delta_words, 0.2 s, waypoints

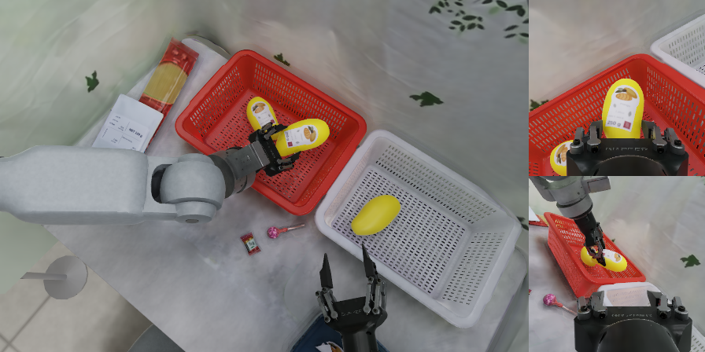R 140 590 53, -2 30 95, 83 -53 19, 66. L 66 666 299, 58 61 55, 46 31 -83, 57. Camera 764, 1 95 31, 100 -1 0

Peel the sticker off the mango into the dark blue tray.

R right 8 up 10 away 28 tipnear 7 ccw 5 tipright 3 close 1 L right 14 up 39 near 19 tipaway 7 cw 14 tipright 1 close 40
